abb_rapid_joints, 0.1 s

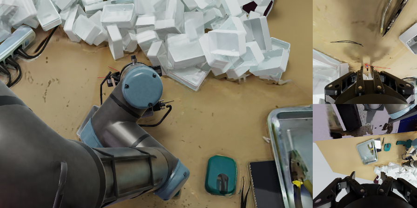R joints 46 -126 111 -95 -71 -42, 375 -312 403, 46 1 -89, -1 100 1, 88. L joints 60 -64 127 -176 -60 -49, 610 212 27, 55 27 -79, -44 90 0, 28. Camera 106 26 897, 44 10 -89, 23 -97 0
T_ROB_R: MoveAbsJ [45.6,-125.6,111.3,-95.3,-71.2,-41.6], vmax, fine, tool0;
T_ROB_R: g_MoveTo 87.5;
T_ROB_L: MoveAbsJ [60.2,-64.3,126.7,-176.1,-59.8,-49.2], vmax, fine, tool0;
T_ROB_L: g_MoveTo 28.1;

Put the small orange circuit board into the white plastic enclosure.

T_ROB_R: g_MoveTo 87.6;
T_ROB_L: MoveAbsJ [60.5,-63.5,126.2,-176.6,-59.8,-48.8], vmax, fine, tool0;
T_ROB_L: g_MoveTo 27.9;
